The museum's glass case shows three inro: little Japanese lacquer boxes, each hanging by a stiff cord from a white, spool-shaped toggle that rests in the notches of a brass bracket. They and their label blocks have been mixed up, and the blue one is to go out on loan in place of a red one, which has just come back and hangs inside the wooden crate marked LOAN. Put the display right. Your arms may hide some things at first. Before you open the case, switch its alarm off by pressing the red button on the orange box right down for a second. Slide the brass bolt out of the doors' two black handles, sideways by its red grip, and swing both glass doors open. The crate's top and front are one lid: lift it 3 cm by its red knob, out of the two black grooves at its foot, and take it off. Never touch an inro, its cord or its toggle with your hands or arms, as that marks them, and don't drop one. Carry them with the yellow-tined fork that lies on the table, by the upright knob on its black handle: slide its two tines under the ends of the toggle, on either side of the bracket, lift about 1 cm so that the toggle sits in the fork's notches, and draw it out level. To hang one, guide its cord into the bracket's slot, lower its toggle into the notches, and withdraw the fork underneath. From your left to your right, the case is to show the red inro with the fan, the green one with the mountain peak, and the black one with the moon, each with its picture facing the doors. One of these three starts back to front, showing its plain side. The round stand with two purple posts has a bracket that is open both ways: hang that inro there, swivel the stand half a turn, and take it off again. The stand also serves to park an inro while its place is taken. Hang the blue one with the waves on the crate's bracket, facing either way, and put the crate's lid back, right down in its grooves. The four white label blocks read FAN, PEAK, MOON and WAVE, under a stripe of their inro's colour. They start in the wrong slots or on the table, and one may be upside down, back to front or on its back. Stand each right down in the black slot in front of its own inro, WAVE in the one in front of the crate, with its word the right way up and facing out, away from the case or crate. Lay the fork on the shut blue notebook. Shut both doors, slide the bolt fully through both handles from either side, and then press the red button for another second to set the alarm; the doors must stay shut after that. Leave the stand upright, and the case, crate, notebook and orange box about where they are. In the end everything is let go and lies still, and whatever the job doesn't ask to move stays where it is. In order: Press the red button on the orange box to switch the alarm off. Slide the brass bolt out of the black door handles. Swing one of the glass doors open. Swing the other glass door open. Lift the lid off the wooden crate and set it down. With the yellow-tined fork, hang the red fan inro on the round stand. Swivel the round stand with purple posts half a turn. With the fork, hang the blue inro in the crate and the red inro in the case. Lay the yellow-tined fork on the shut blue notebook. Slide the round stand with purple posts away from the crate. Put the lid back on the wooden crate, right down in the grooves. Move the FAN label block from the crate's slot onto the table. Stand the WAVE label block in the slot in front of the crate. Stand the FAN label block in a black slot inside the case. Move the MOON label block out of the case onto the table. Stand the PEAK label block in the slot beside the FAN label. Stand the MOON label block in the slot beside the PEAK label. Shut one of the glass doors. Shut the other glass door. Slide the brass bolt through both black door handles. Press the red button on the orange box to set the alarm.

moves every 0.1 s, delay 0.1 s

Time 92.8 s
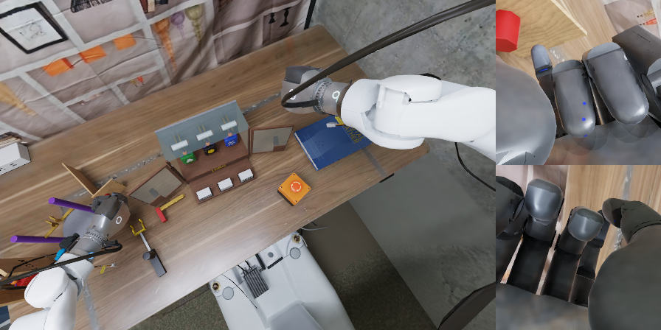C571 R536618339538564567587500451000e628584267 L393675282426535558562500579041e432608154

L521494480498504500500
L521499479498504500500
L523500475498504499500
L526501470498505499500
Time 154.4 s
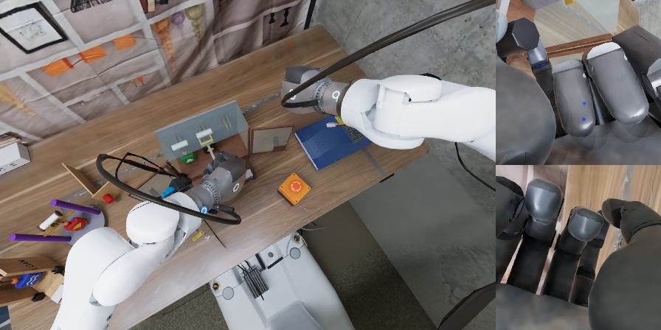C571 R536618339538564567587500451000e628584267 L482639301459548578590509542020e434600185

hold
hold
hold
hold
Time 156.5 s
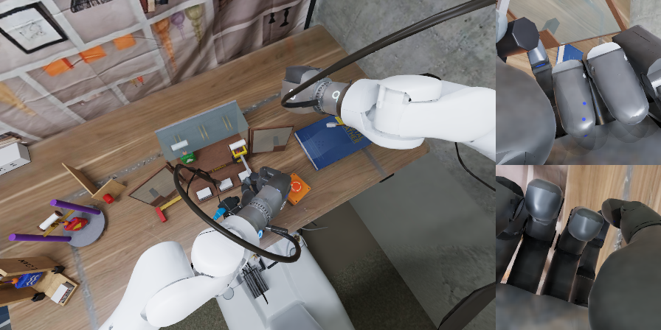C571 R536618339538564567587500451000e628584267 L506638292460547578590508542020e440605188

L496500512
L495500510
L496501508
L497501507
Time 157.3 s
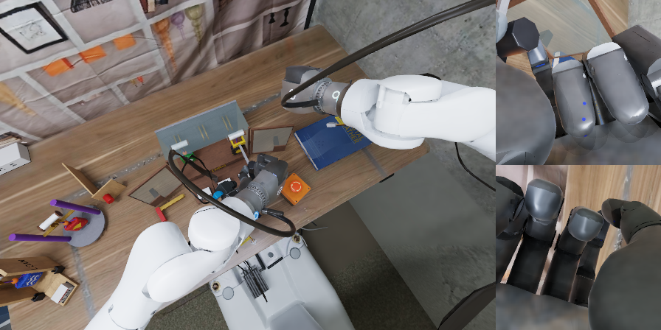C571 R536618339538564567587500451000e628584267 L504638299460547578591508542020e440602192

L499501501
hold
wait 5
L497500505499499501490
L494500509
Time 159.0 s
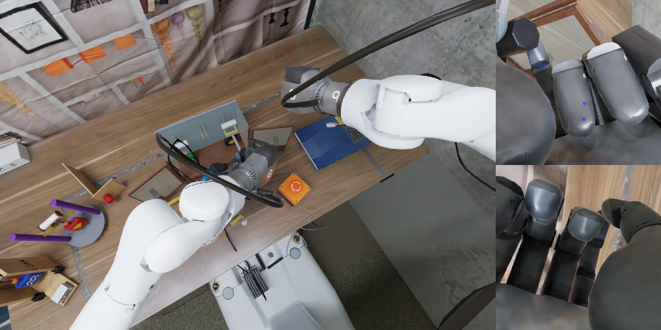C571 R536618339538564567587500451000e628584267 L499639309458547578590509543020e442598197

L501510499
L501510498
L501509498
L500508499
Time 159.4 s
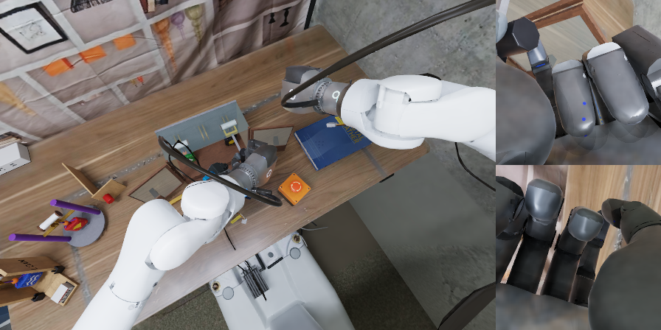C571 R536618339538564567587500451000e628584267 L499641309459547578590509542020e442599197

L499509499
L499509499
L499507498
L500504498
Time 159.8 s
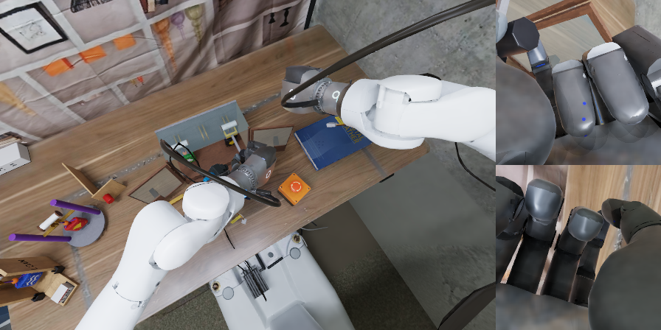C571 R536618339538564567587500451000e628584267 L499643309459547578590509542020e442600196

L500502499
L500502499
L500502499
hold
L503501492
L506501485
L511501478
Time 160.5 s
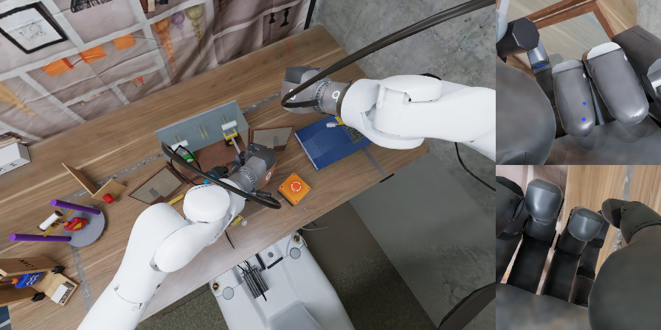C571 R536618339538564567587500451000e628584267 L499644308458547577590509543020e442601195

L513500475
L516499470
L518499467
L514499475
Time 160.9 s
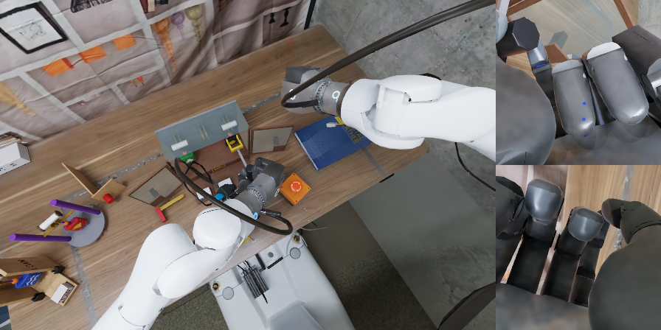C571 R536618339538564567587500451000e628584267 L504645297458548577590509543020e440604190

L494499480
L475499481
L468499481
L470498481
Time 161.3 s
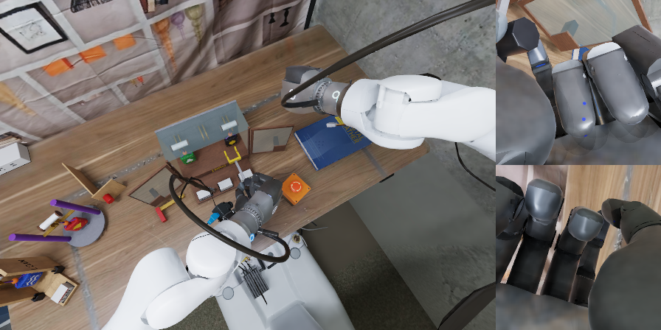C571 R536618339538564567587500451000e628584267 L500645289458548577590510543020e436605182

L469498482
L466498483
L479498489
L479498489
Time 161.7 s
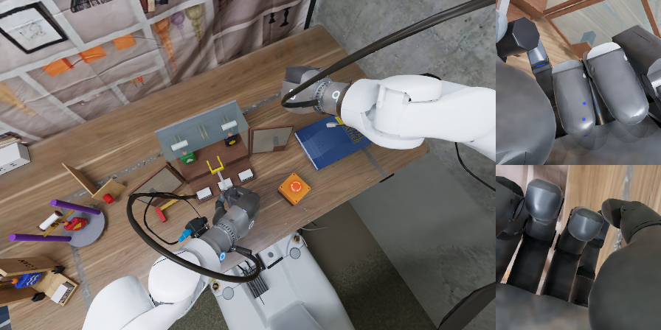C571 R536618339538564567587500451000e628584267 L488645282458548577590510543020e430601170

L475498485
L466499483
L478498489
L482499499
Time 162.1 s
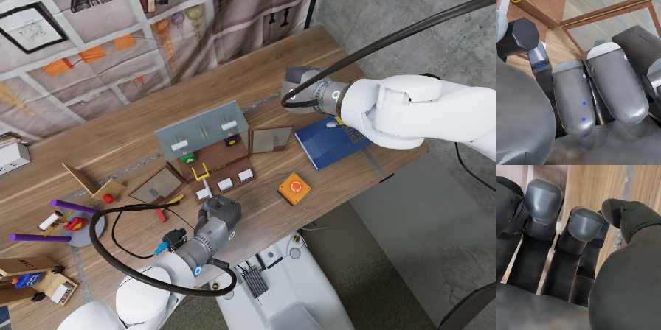C571 R536618339538564567587500451000e628584267 L478645276458548577590509543020e426597161

L484499506
L481499507
L486498510
L491498511
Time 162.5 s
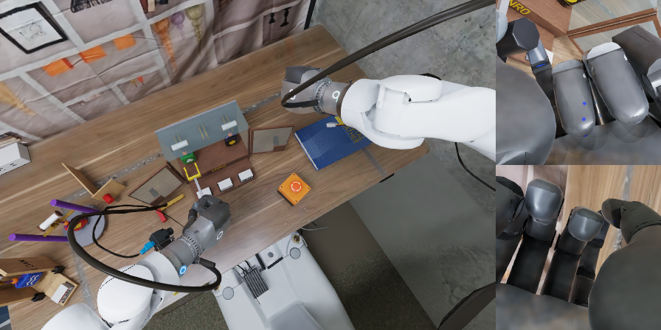C571 R536618339538564567587500451000e628584267 L472645277459548578590509542020e425595159

L495499510
L497500508
L497500507
L496500507
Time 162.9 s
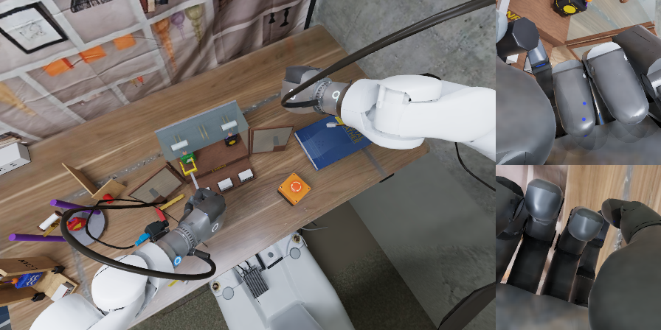C571 R536618339538564567587500451000e628584267 L470645281459548578590509543020e426595162

L496500507
L497500506
L499500504
hold
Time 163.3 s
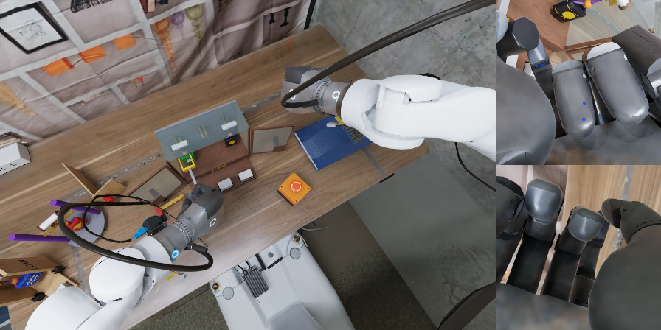C571 R536618339538564567587500451000e628584267 L469645284458548578590509543020e426595163

hold
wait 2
L497499505500501500490
L495499510
L493499514
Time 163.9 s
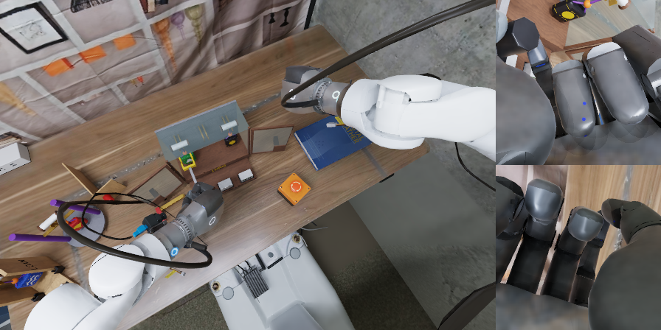C571 R536618339538564567587500451000e628584267 L469645285459548578590509542020e426595165

L493500515
L493501515
L492501515
L495500509
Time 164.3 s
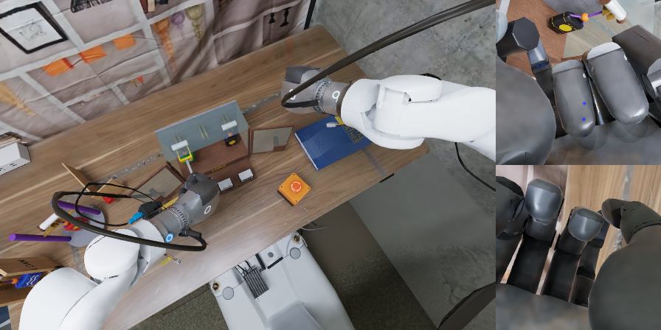C571 R536618339538564567587500451000e628584267 L466645291459547578590509542020e427595169

L497496504
L499493502
L500490502
L500488501
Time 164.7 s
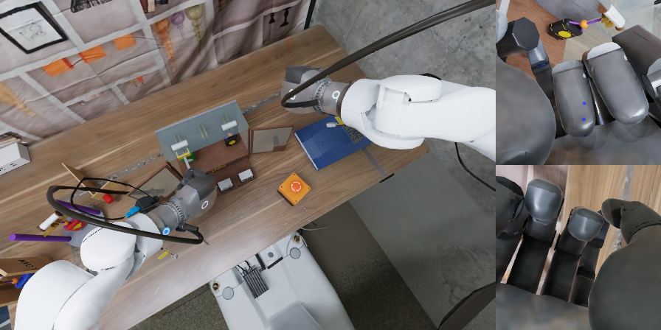C571 R536618339538564567587500451000e628584267 L465643293459548578590509542020e427594171

L500487501
L500487501
L500491501
L500494501
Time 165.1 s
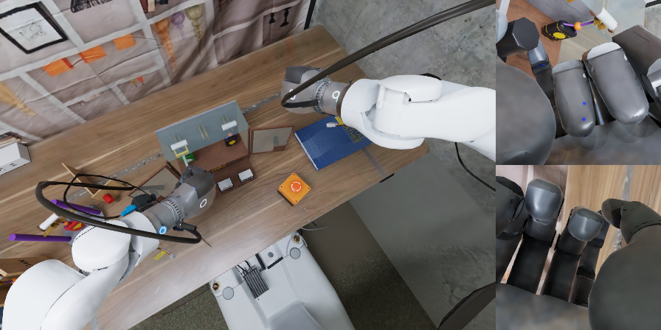C571 R536618339538564567587500451000e628584267 L464640293459548578590509542019e426593172

L501497501
L501498501
L501498501
L500498500
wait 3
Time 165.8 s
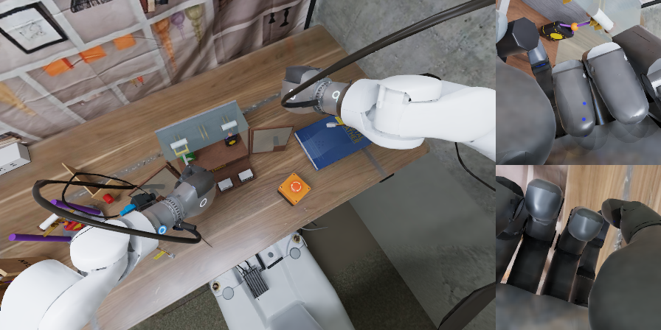C571 R536618339538564567587500451000e628584267 L465639293459548578590509542019e426593172

hold
L503500494
L506499488
L509500483
L509501481
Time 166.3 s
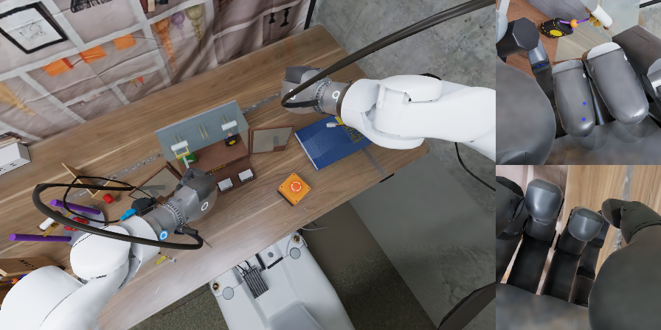C571 R536618339538564567587500451000e628584267 L466638290459548578590509542019e426593169

L512501474
L515501468
L512501478
L518501486
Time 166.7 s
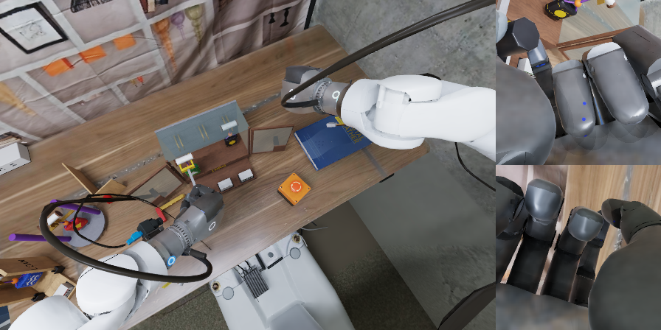C571 R536618339538564567587500451000e628584267 L471638280459548578590509542019e425593163

L525500489
L535500497
L538501507
L536501511
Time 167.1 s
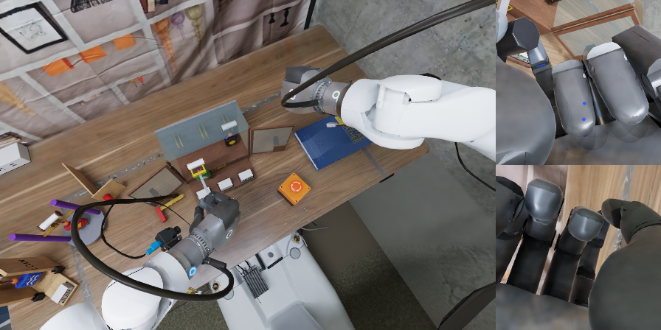C571 R536618339538564567587500451000e628584267 L480638278458547578590509543019e426595164

L520502507
L509502512
L504502517
L505501517
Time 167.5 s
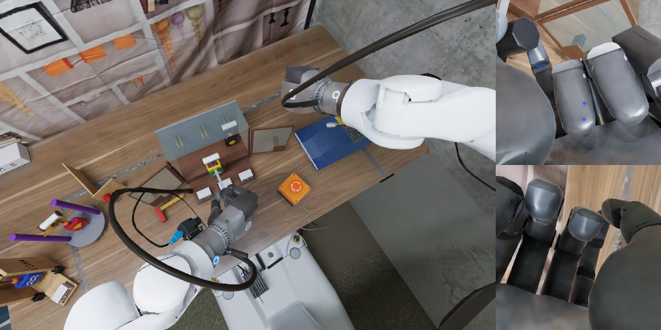C571 R536618339538564567587500451000e628584267 L488638282459548578590509542019e429598172

L499502513
L496503511
L495502510
L496502508
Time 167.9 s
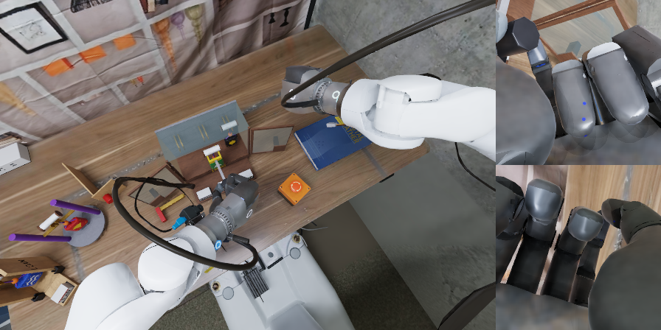C571 R536618339538564567587500451000e628584267 L488638288459547578590509542019e430599177

L496502507
L497502507
L497502507
L497502506
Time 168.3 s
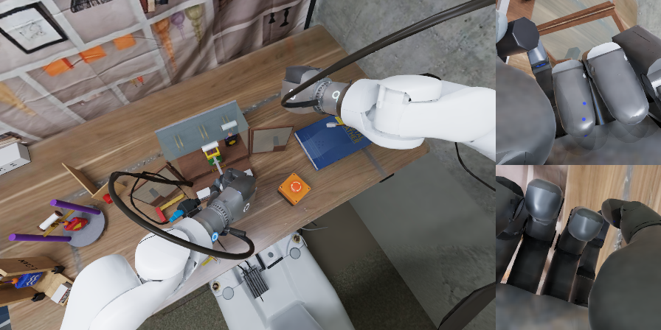C571 R536618339538564567587500451000e628584267 L487638291459547578590509542019e431598178

L498502503
hold
hold
hold
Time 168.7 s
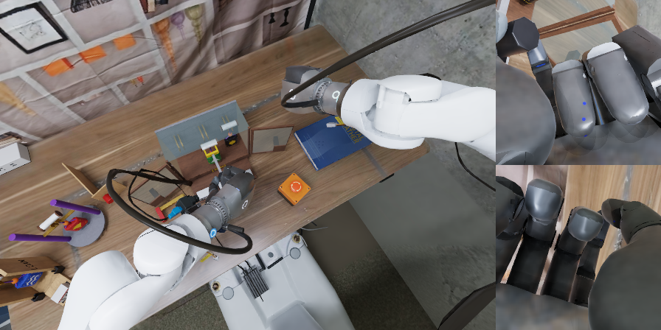C571 R536618339538564567587500451000e628584267 L486638292459547578590509542019e431598179

hold
hold
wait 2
L498500505
L495500509
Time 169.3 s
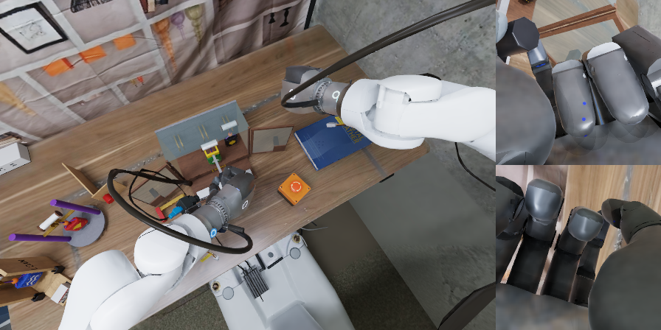C571 R536618339538564567587500451000e628584267 L486639292459548578590509542019e431598179

L493499512501500499490
L493500512
L494500512
L495500512
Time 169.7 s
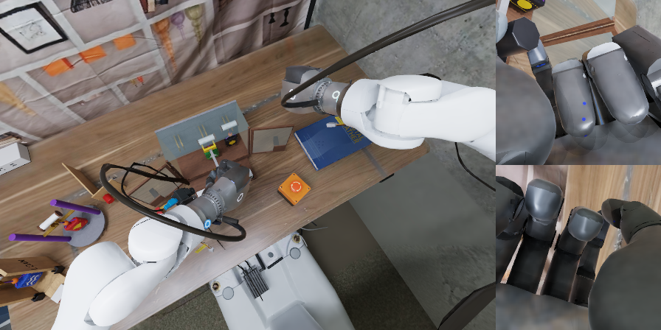C571 R536618339538564567587500451000e628584267 L484639296460547578591508541019e431597181

L495499512
L495500512
L497504507
L499507503
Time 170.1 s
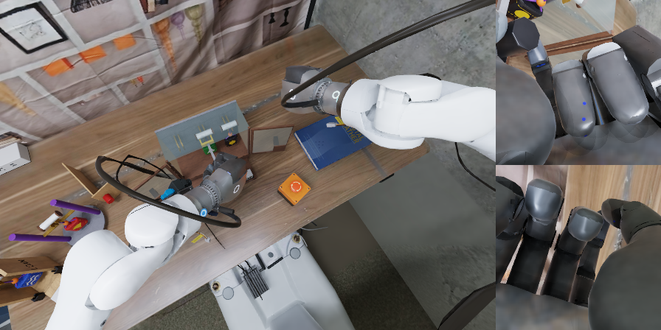C571 R536618339538564567587500451000e628584267 L482639301460547578591508542019e432597184

L501509500
L501510499
L501508499
L500508499
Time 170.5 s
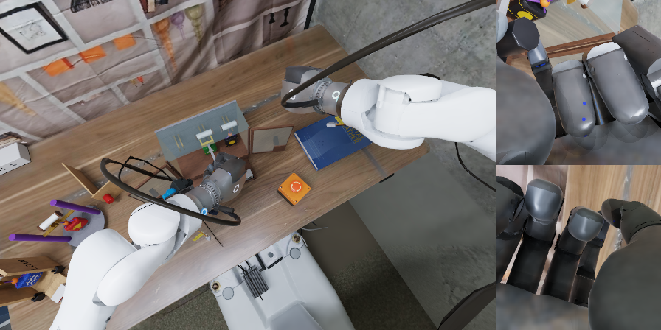C571 R536618339538564567587500451000e628584267 L482641301460547579591508542019e433597184

L500508500
L500508499
L500506499
L500503499
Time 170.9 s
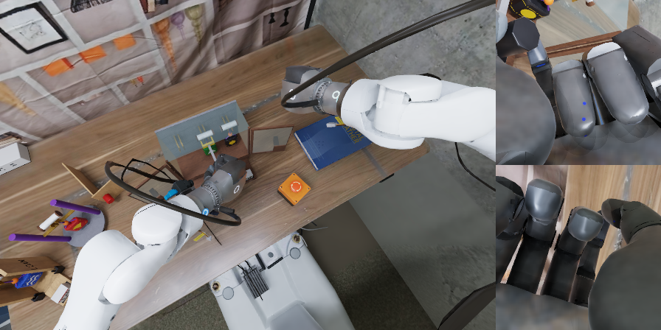C571 R536618339538564567587500451000e628584267 L482644301460547579591508542019e433598183

hold
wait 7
L503500493
L507501485
L512500478
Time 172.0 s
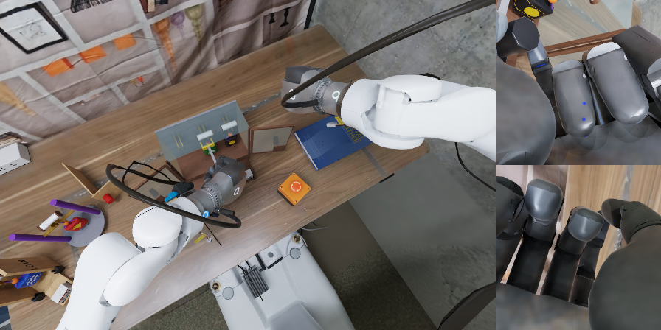C571 R536618339538564567587500451000e628584267 L482644299459547578590508542019e432599182

L514499474500500500490
L515497469
L515496466
L511496474
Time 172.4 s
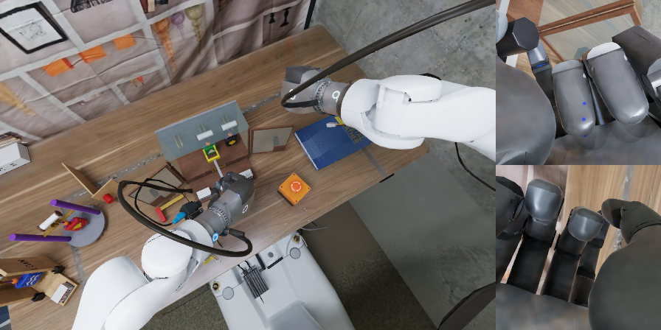C571 R536618339538564567587500451000e628584267 L487644289459548578590508543019e431600175

L496483474500496501490
L482469470500491501490
L468460472502490502490
L461459476502490501490
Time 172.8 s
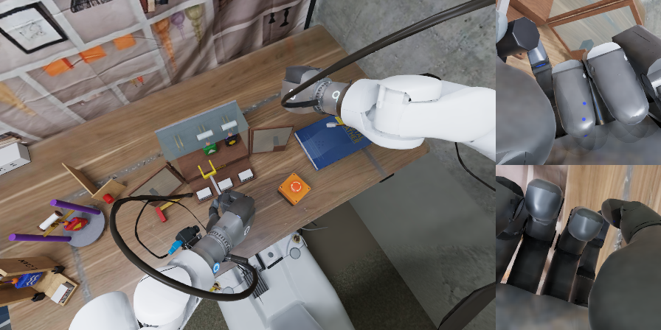C571 R536618339538564567587500451000e628584267 L484637276454549574587509549019e427597167

L461468483502492501490
L464474490502493502490
L468480490501494501490
L479486494501496500490
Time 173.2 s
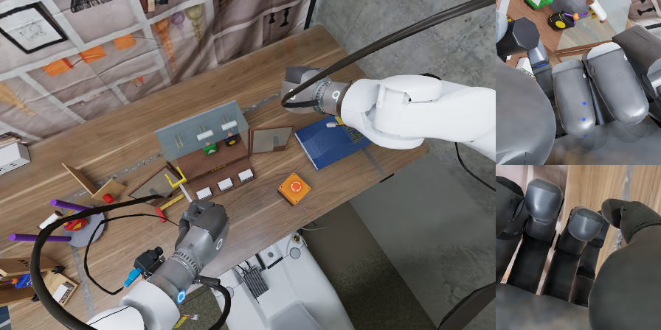C571 R536618339538564567587500451000e628584267 L470626269445548569581509558019e423588155

L476489495501496500490
L472491493500496500490
L463488493500495501490
L474491496500497500490e501496488
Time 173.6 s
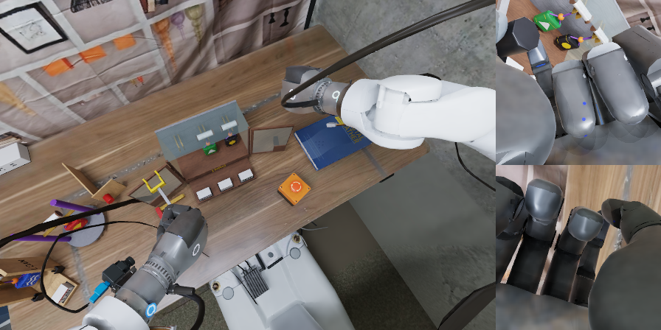C571 R536618339538564567587500451000e628584267 L460622266442548566577509563019e422582148

L473494496500497500490e502500487
L469497494500496500490
L459496493501495501490
L472497496501496500490
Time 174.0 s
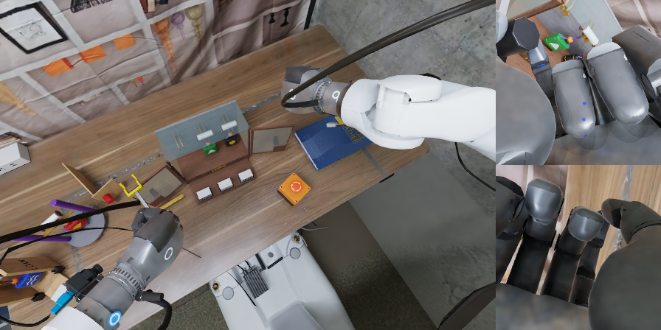C571 R536618339538564567587500451000e628584267 L449620264439548563575508566019e423579142

L473501494500497500490e504504489
L470505492500497500490e505506487
L462506490500496500490
L473502494500497500490
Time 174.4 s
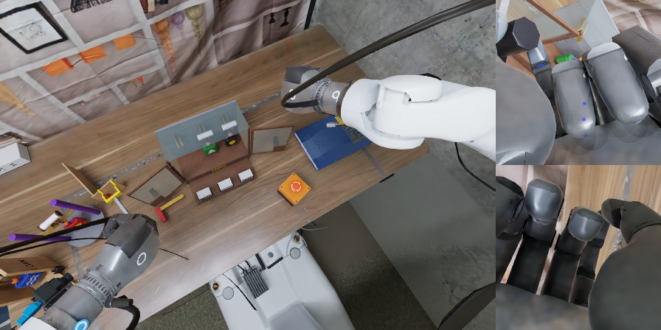C571 R536618339538564567587500451000e628584267 L437622261436548561572508569019e424578135

L474506492500497501490
L473511490e506508487
L466516486499497500490e507523488
L478510490500497498490
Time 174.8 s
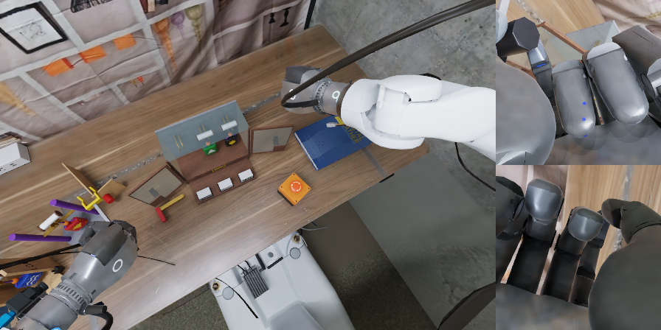C571 R536618339538564567587500451000e628584267 L426625258434547559570509571019e426576130

L479509489
L477515486501498500490e509530490
L473522482500497499490e511535489
L484514488
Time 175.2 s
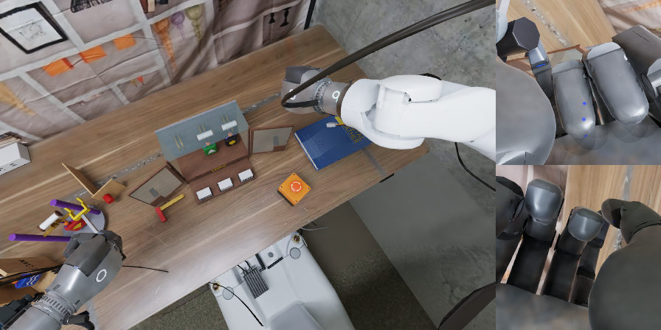C571 R536618339538564567587500451000e628584267 L417631253433547557568509573019e429585126

L486514487
L483519483
L480527479499498499490e513520486
L487518485e509516491
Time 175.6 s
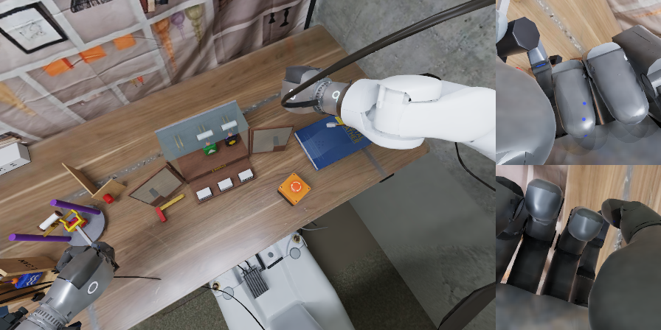C571 R536618339538564567587500451000e628584267 L410638247432547557568509573019e432592122

L490516486
L489517486
L488520484
L492517487
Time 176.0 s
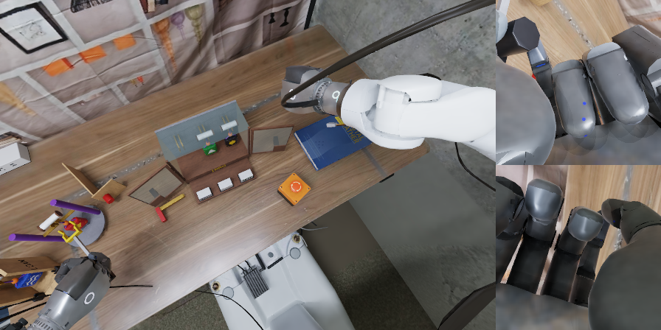C571 R536618339538564567587500451000e628584267 L405646241432547556567509574019e436596118

L493511491
L492507497
L491503502
L491502504
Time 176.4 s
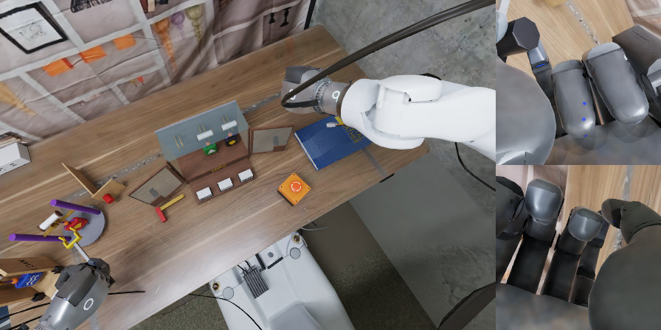C571 R536618339538564567587500451000e628584267 L403650239432548556567508574019e437597116

L492501504
L492502504
L493502504
L493502504
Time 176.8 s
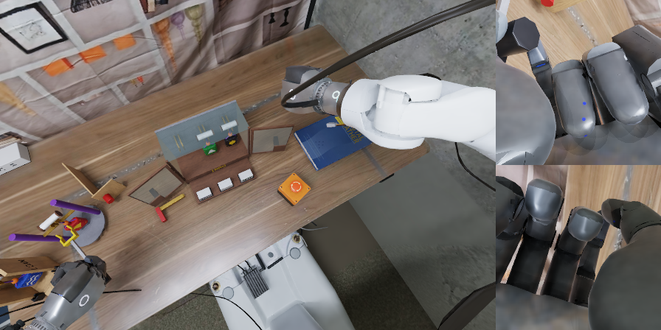C571 R536618339538564567587500451000e628584267 L400651240432548556567508574019e436596118

L495501502
L497500501
hold
hold
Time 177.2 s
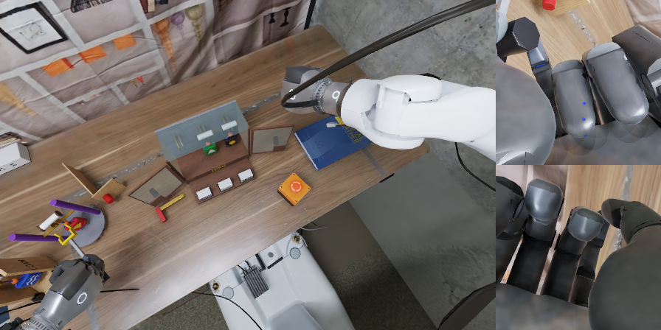C571 R536618339538564567587500451000e628584267 L398651241432548556567508574019e435596120

hold
L495500504
L491500508
L488500511
L488500511
L487501511
